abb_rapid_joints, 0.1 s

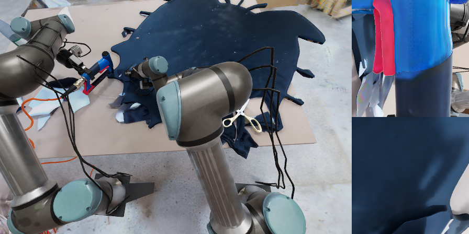R joints 118 -38 86 -181 -63 20, 617 310 42, 33 69 -65, -43 72 54, 0. L joints 111 -34 51 -35 -129 -107, 537 471 140, -48 -85 -24, -4 -25 97, 48. Camera 70 -23 741, 39 7 -92, 7 -100 -5
T_ROB_R: MoveAbsJ [118.0,-37.9,86.1,-181.5,-63.2,20.2], vmax, fine, tool0;
T_ROB_R: g_MoveTo 0.1;
T_ROB_L: MoveAbsJ [110.7,-33.8,50.9,-35.2,-128.5,-106.8], vmax, fine, tool0;
T_ROB_L: g_MoveTo 48.5;

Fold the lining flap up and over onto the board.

T_ROB_R: MoveAbsJ [118.0,-37.9,86.2,-181.3,-63.3,20.2], vmax, fine, tool0;
T_ROB_L: MoveAbsJ [111.4,-33.8,51.1,-35.3,-128.3,-106.7], vmax, fine, tool0;
T_ROB_L: g_MoveTo 7.9;
